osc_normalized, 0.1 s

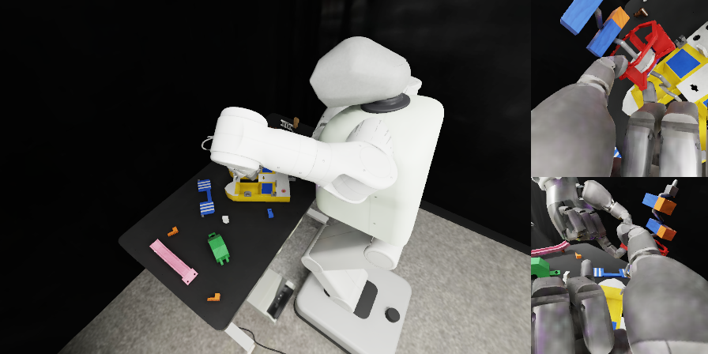R 321 -4 248, 56 73 39, 24 -59 77, 49, tips -52 -67 200, -49 -128 200, -24 -79 96, -4 -83 91, 16 -88 80. L 431 41 231, 17 -96 -22, -12 20 -97, 30, tips -45 75 197, -45 115 198, -25 76 100, -5 79 94, 14 83 85. Camera -22 656 935, 36 -57 -74, -84 -54 0

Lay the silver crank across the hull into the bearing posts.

[0.007, -0.014, -0.007, -0.018, -0.005, -0.024, -0.09, 0.000, 0.000, 0.000, 0.000, 0.000, 0.000, 0.000, 0.000, 0.000, 0.000, 0.000, 0.000, 0.000, 0.000, 0.000, 0.002, -0.034, -0.008, 0.006, 0.005, 0.005, 0.68, 0.000, 0.000, 0.000, 0.000, 0.000, 0.000, 0.000, 0.000, 0.000, 0.000, 0.000, 0.000, 0.000, 0.000, 0.000]
